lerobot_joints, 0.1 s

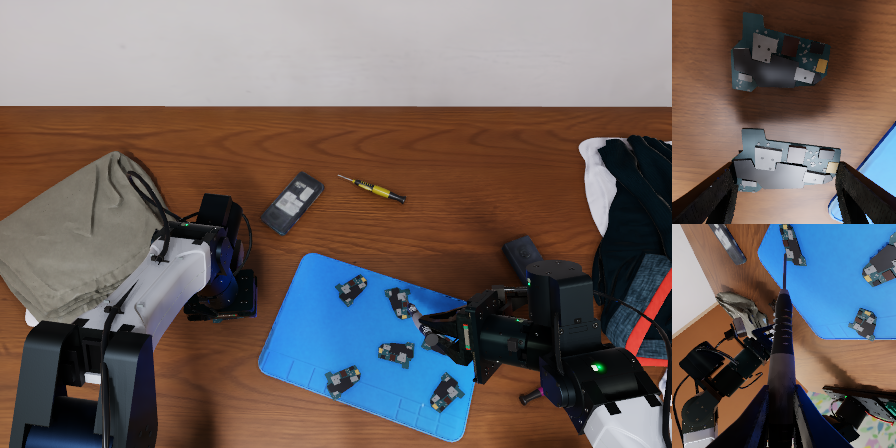R joints 11 58 37 -30 -43 88, 229 -88 173, 34 75 -57, -73 -17 -66, 15. L joints -7 100 61 -51 0 -11, 292 213 46, 1 0 -100, 8 -100 0, 58. Camera 23 35 837, 48 1 -88, 1 -100 0
{"right_j1.pos": 10.6, "right_j2.pos": 57.6, "right_j3.pos": 37.0, "right_j4.pos": -29.6, "right_j5.pos": -42.9, "right_j6.pos": 88.1, "right_grip.pos": 16, "left_j1.pos": -6.7, "left_j2.pos": 99.5, "left_j3.pos": 60.7, "left_j4.pos": -50.8, "left_j5.pos": 0.3, "left_j6.pos": -11.1, "left_grip.pos": 61}

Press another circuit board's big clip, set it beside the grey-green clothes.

{"right_j1.pos": 7.0, "right_j2.pos": 56.6, "right_j3.pos": 38.6, "right_j4.pos": -29.4, "right_j5.pos": -43.3, "right_j6.pos": 87.0, "right_grip.pos": 0, "left_j1.pos": -5.5, "left_j2.pos": 101.8, "left_j3.pos": 58.7, "left_j4.pos": -48.6, "left_j5.pos": 0.4, "left_j6.pos": -4.4, "left_grip.pos": 49}
